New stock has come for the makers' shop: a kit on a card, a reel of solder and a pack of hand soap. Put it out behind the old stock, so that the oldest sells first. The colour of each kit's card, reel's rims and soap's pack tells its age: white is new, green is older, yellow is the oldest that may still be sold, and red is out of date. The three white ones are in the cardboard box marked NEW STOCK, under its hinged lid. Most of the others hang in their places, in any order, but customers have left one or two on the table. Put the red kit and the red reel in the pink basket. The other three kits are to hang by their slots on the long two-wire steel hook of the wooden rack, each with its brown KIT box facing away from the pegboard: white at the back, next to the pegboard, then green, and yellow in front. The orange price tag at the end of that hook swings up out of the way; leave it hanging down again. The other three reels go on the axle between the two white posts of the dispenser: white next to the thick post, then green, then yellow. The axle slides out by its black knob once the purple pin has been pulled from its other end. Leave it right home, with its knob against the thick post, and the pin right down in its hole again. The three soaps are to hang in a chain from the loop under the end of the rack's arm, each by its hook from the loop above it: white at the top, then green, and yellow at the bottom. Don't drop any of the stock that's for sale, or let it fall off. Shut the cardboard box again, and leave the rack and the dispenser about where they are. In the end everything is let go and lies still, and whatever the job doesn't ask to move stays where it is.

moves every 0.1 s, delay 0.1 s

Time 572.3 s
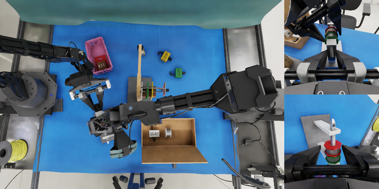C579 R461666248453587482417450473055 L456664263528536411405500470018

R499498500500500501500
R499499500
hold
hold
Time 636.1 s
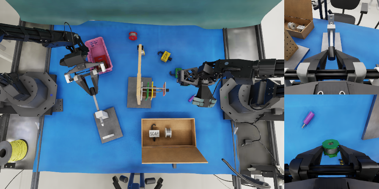C579 R545678295472596502404472503039 L450663279528535411405499469018

R512517500498501494500
R511515500498500494500
R508509499498500494500
R505503498499500494500
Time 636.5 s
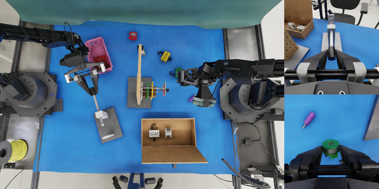C579 R546679295473596502404473503039 L450663279528535411405499469018

R504503499499500495500
R502503500499500496500
R502506500499500496500
R503507500499500496500
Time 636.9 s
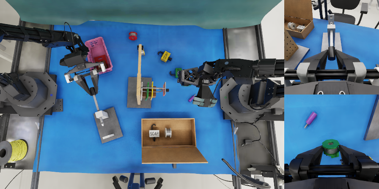C579 R546678294475597501403475503039 L450663279528535411405499469018

R502508500499500497500
R502508500499500497500
R503508500499500496500
R503508500499500496500
R503508500499500496500
R503508500499500497500
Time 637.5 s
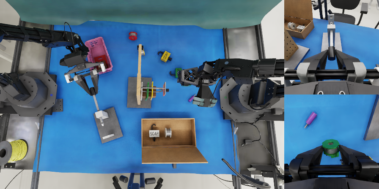C579 R546678294475597501403475504039 L450663279528535411405499469018

R502508500500500497500
R503508500499500497500
R503509500499500496500
R504509499499499496500
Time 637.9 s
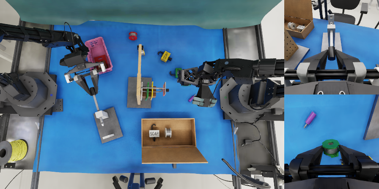C579 R546678295474597502404474504039 L450663279528535411405499469018

R504509500499499496500
R503508500499499496500
R503509500499500496500
R504509500499500496500
R504509500499500496500
R503509500499500497500
R503509500499500497500
R503509500499500496500
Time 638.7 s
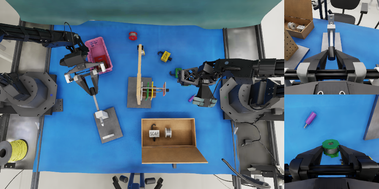C579 R546678295474597502404474504039 L450663279528535411405499469018

R504509500499500496500
R505509500499499496500
R504509500499499496500
R504512500499500496500
R505515500499500496500
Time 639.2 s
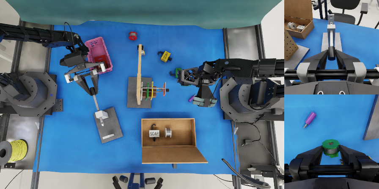C579 R546678295474596502404474504039 L450663279528535411405499469018

R505517500499500496500
R507520499499500495500
R509522498499500494500
R510521498498499494500
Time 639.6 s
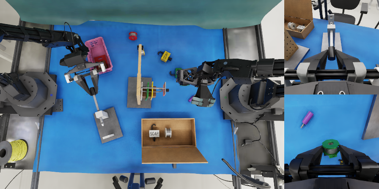C579 R545679295472596503404472504039 L450663279528535411405499469018

R511522498498499494500
R511522498498500494500
R510522498499500494500
R512523498499500494500
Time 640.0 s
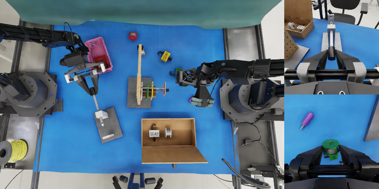C579 R545681295472596502404472503039 L450663279528535411405499469018

R511522498499500494500
R511521498498500494500
R511521498498499494500
R512523498498500494500
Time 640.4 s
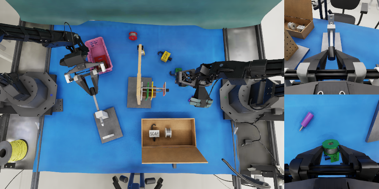C579 R545684295472596502404472503039 L450663279528535411405499469018

R512522498498500494500
R512522498498500494500
R513522498499500494500
R513521498499500494500
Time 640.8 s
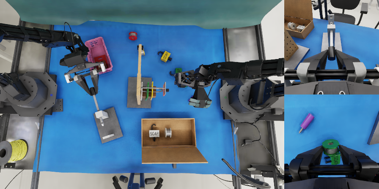C579 R545687295472596502404472503039 L450663279528535411405499469018

R513518498499500494500
R500500500500500500500
hold
R503503499
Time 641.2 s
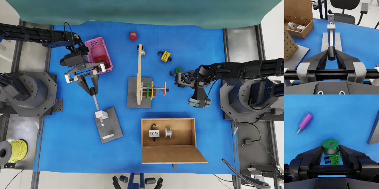C579 R544686295469595503405469503039 L450663279528535411405499469018

R505508499499500497500
R505509499499500496519
R505509499499500496519
R505509499499500496513
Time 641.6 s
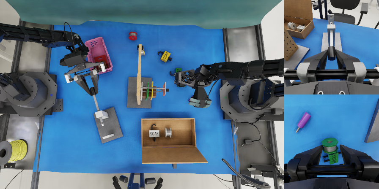C579 R544685295469595503405469503055 L450663279528535411405499469018

R505509499499500496500
R505509499499500496500
R505509499499500497500
R505509499499500497500
R505509499499499496500
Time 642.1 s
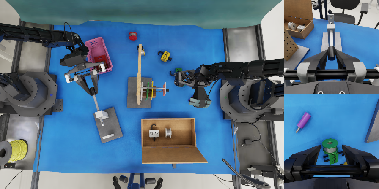C579 R543685295469595503405468504056 L450663279528535411405499469018

R506510498499499496500
R506510499499499496500
R505509499499499496500
R506510499499500496500
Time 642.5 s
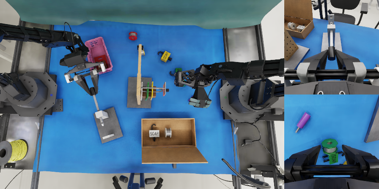C579 R543685295469595503405468503056 L450663279528535411405499469018

R506510499499500496500
R505510499499500496500
R506510499499500496500
R506510499499500496500
R506510499499500496500
R506510499499500496500
R506510499499500496500
R505509499500500496500
R504506499
R503505499
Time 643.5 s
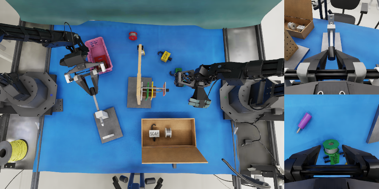C579 R544686295470595503405470504056 L450663279528535411405499469018

R503505499
R503505499
R503505499
R503505499
R503505499
R503505499
R502504499
R503505499
R503505499
R503505499
R508490497499501498500
R513475495498502498500
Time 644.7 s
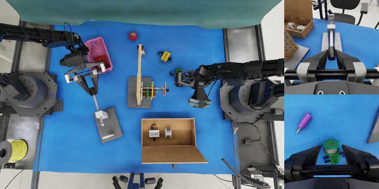C579 R544685295471596504405470504056 L450663279528535411405499469018

R515473489497509498500
R513478484496516497500
R508490482495519497500
R504497482495519497500
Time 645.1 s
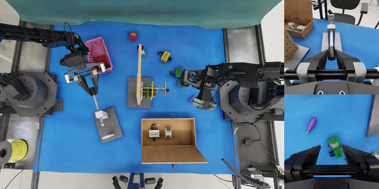C579 R549677290473596504407473523056 L450663279528535411405499469018

R498504484494520497500
R495509483493519496500
R492511482492519495500
R490512481492519495500
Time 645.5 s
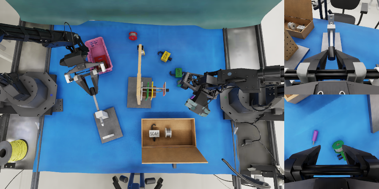C579 R548678285476597502415479549056 L450663279528535411405499469018

R489506479493520495500
R490502478493520494500
R491495475495520494500
R493491473496520494500
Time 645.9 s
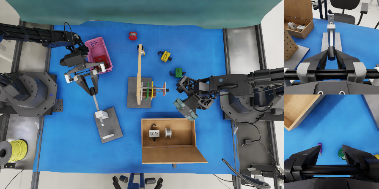C579 R545679277482598499431488572056 L450663279528535411405499469018

R493486469498519494500
R493484467499519493500
R491486465500520493500
R490488463500520494500
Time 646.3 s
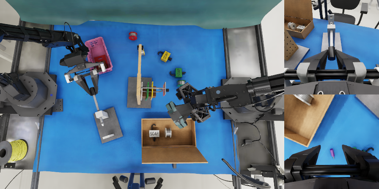C579 R542673265488599500453494588056 L450663279528535411405499469018

R486494462500519494500
R484499462499519494500
R488501475500512496500
R486505478500511497500
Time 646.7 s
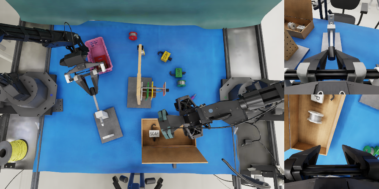C579 R538671253494600501475497597056 L450663279528535411405499469018

R484508479499512498500
R483509478499513498500
R489506485499507498500
R490506488499506499500
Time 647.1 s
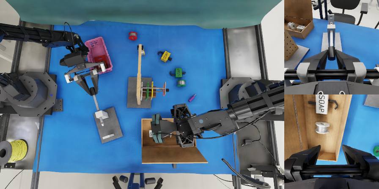C579 R534674247497600501489499599056 L450663279528535411405499469018

R490507490500506499500
R490508490500506499500
R491507490500505499500
R492506491500504500500
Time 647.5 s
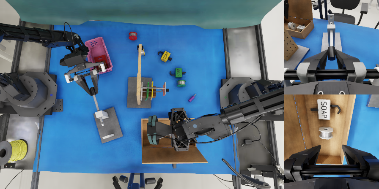C579 R531676244498600501497499600056 L450663279528535411405499469018

R493505493500504500500
R493504493499503500500
R493505493499503500500
R493503493500503500500
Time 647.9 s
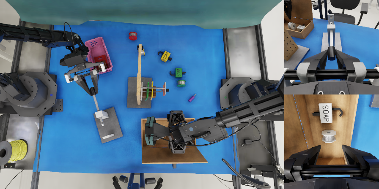C579 R530677242499600500502500600056 L450663279528535411405499469018

R495503496
R497501497
R498501499
R498501498
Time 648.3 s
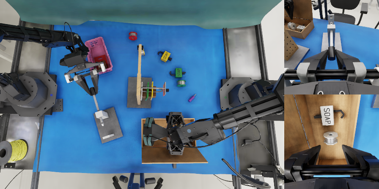C579 R529678241499600500504500600056 L450663279528535411405499469018

R498501498
R498501499
hold
R498500499
hold
hold
R498500499
R498500499
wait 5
R497495501500499500494
R494489502500500500494
R495491502
